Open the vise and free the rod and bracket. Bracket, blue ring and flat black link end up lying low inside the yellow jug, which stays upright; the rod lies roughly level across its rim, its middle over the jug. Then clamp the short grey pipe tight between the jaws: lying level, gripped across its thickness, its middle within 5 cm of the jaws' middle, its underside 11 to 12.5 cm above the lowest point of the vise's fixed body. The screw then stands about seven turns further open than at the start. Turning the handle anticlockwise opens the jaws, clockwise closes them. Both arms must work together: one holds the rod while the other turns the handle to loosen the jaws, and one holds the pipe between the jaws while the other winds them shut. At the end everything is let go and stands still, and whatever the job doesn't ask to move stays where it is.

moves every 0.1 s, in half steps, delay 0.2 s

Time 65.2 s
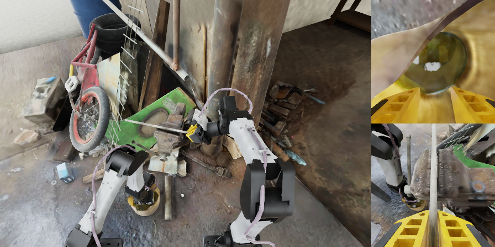C551 R503653357418554519523502597008 L449774332502599514600497505036

L498500494
R491480494 L498478494
R482460488502502499494 L498456494
R454438468503506498494 L498414494
R429420449508510497494 L504378507
R418430435507512500494 L501376519509500496500
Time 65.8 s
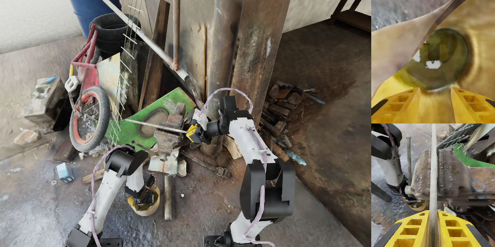C551 R503652357418554519524503597008 L447771330500599511600499505036

R425464428497518499494 L495388521511500495500
R438502436488522496494 L481406503
R443532444486526493494 L463418491504502499500
R448542451488528493494 L453422495509502499500
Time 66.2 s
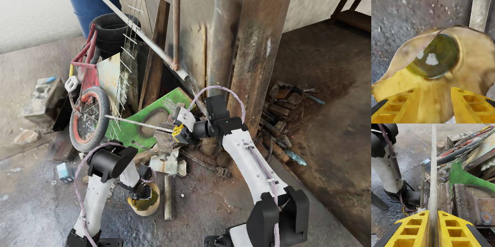C551 R489640347417550525525494597008 L447754332501599514600498506036

R452546453490530492494 L446424495509502499500
R459554457490530492494 L441430491509504499500
R466560463493532493494 L440434490510506501500
R471564467496532493494 L439438488510506501500
